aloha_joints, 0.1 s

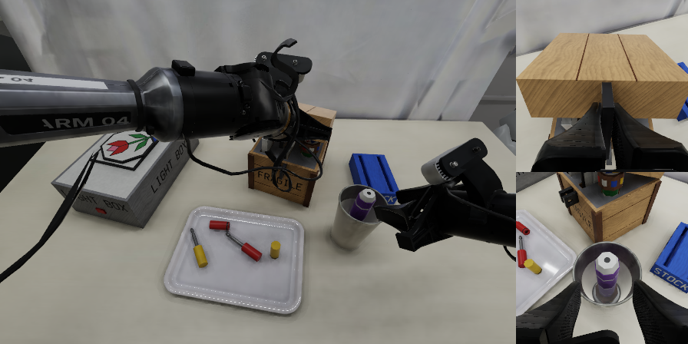R joints -14 59 -26 58 40 -87, 255 -238 171, 61 42 -67, 56 -83 -1, 47. L joints -52 113 -90 47 33 -62, 402 -73 214, 72 -27 -64, -36 -93 -2, 8. Camera 20 -22 492, 68 0 -73, 2 -100 1
[-0.901, 1.971, -1.567, 0.815, 0.583, -1.079, 0.08, -0.242, 1.035, -0.450, 1.008, 0.690, -1.526, 0.47]

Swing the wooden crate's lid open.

[-0.869, 2.010, -1.727, 0.875, 0.553, -1.058, 0.03, -0.242, 1.035, -0.450, 1.008, 0.690, -1.526, 0.48]
